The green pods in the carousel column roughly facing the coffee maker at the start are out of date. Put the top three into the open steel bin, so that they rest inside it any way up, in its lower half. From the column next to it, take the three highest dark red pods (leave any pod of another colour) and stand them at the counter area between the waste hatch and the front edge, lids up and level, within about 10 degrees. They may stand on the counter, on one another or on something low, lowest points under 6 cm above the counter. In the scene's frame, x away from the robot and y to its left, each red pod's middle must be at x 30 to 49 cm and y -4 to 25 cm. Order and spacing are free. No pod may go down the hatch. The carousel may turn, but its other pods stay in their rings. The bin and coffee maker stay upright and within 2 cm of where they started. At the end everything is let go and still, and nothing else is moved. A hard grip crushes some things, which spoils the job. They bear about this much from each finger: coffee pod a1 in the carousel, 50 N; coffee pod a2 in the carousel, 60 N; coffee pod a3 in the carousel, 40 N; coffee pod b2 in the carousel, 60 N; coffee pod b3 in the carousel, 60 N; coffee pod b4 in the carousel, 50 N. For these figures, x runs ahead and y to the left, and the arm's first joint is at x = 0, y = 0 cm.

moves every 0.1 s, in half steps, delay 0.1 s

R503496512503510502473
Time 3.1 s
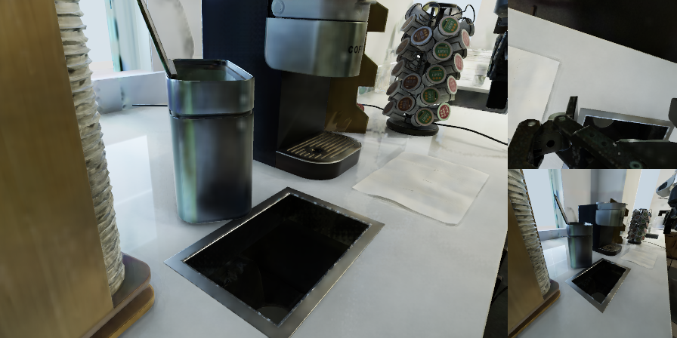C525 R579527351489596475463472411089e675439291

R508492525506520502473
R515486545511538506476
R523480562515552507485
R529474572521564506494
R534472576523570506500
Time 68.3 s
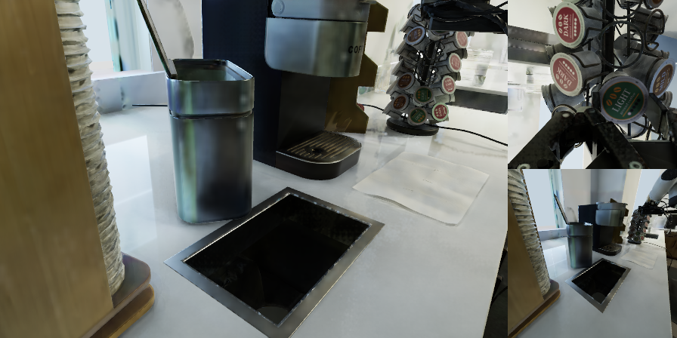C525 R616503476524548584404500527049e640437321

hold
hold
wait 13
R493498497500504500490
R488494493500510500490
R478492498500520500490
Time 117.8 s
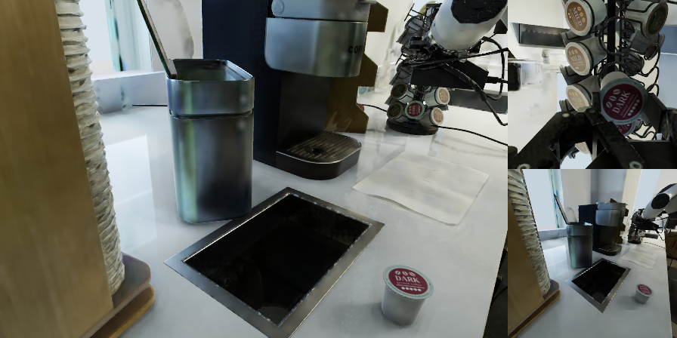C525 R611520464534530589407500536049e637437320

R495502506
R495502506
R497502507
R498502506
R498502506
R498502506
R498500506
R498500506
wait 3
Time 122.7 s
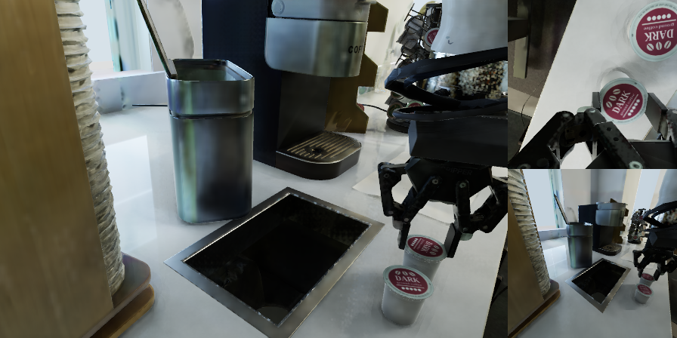C525 R553564330502600502404501529049e645434295

R500502490
R500502490
R503502490
R502502491
R502500494
R502498497
R501496498
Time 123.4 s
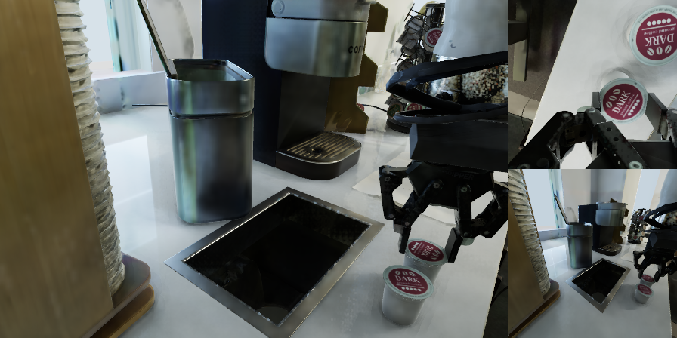C525 R553565329501600501405501530049e645434295

R503496500
R503496500
hold
hold
hold
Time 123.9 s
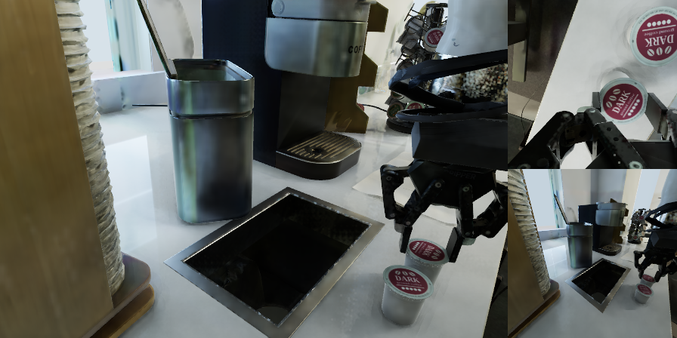C525 R553564329501600502405500530049e646434295

hold
hold
hold
R499500502498500499514
R499500502498500499514
R499500502500500500514
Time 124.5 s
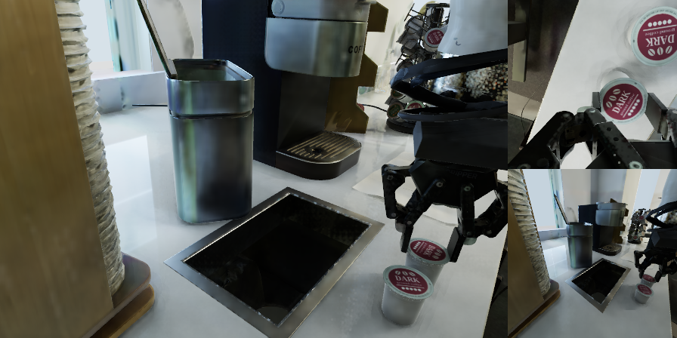C525 R553564329501600502405500531056e646434294

R499500502500500500505
hold
hold
hold
hold
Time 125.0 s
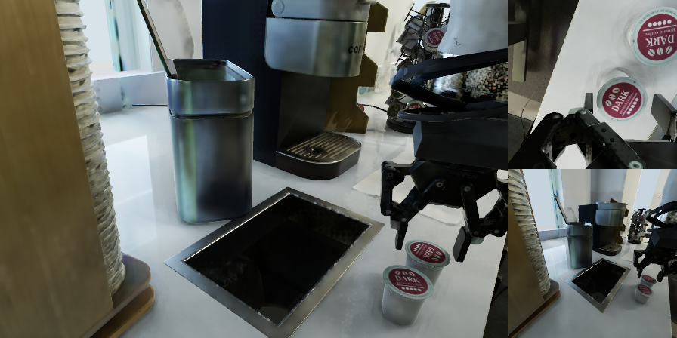C525 R553564329500600502405500531061e648434294

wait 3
R499474502
R499448502
R504418508501500498500
R512398514505500497500
R527376540512498494500
R541364564522498492500
R558362600532496489500
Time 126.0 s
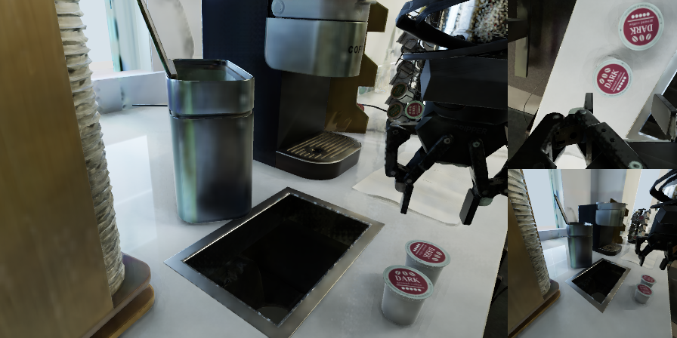C525 R554548333502600505405500531061e655435289

R568366623537498486500
R574382644540496486500
R579396655538494484500
R579410663537492483500
R579420668537492483500
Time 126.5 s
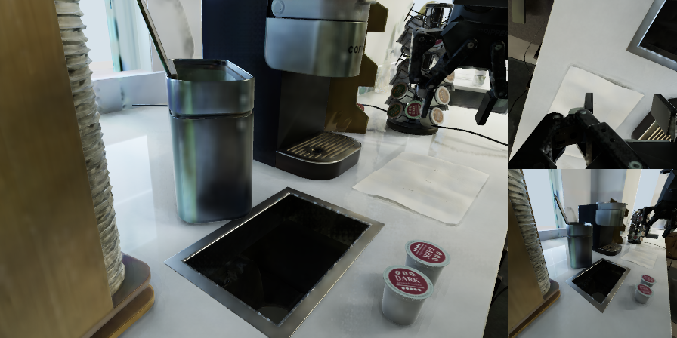C525 R565526358507596529405498530061e663437282

R577424669537492483500
R574428670537490483500
R570430671537490486500
R569432673537490486500
R568438675537492486500
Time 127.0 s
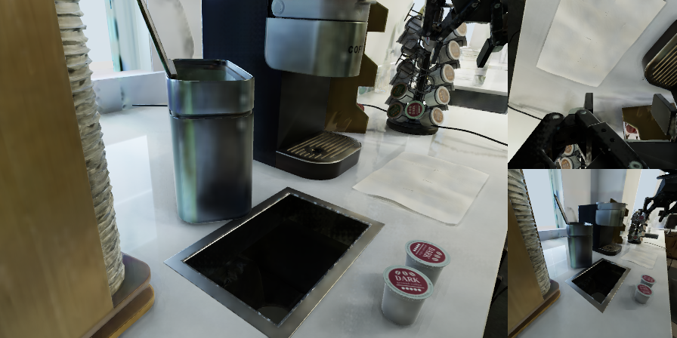C525 R580513388513586550404498528061e662437280

R565442678535494485500
R563452681534496483500
R560458684532496485500
R559468688531500484500
R560476691530504485500
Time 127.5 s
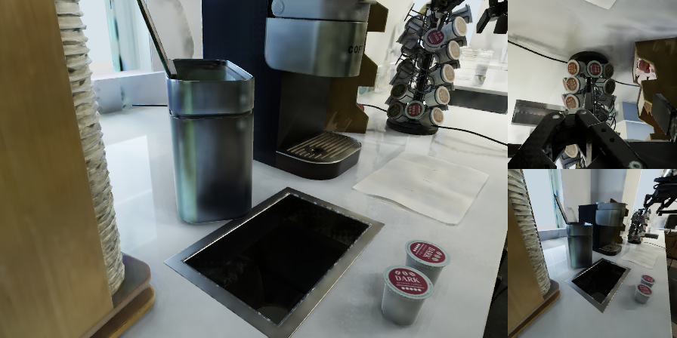C525 R594502419518571568404499527061e655436284

R557484691530508488500
R553492693529508490500
R546506683526508490500
R541518673523506490500
R532532656519502492500
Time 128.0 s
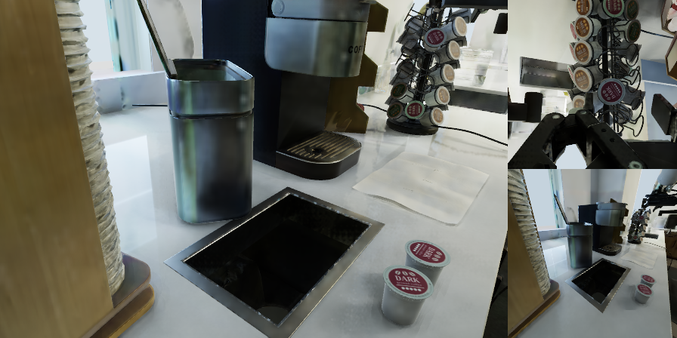C525 R608499449528556578406500533061e646434300

R524540642518500494500
R516542621515498494500
R511540601511498496500
R503532577508496496500
R498522557505496497500
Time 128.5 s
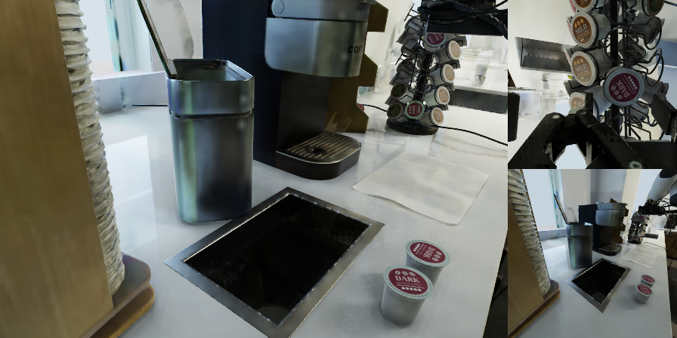C525 R614506468531549582407500536061e641436315

R493514538504496498500
R492508527
R492506519
R493506515
R494508513
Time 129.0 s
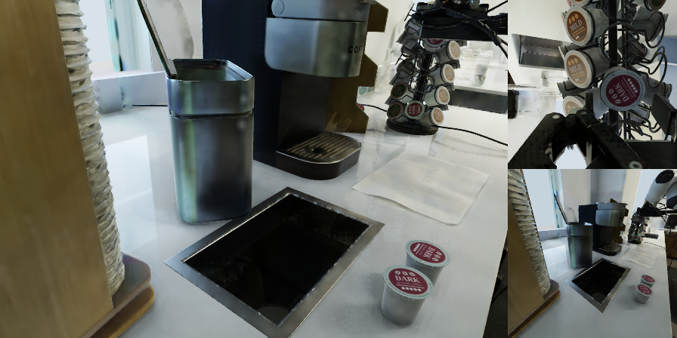C525 R614506471531548582407500536061e639437320

R493508512
R496510512
R495506509
R498504506
hold
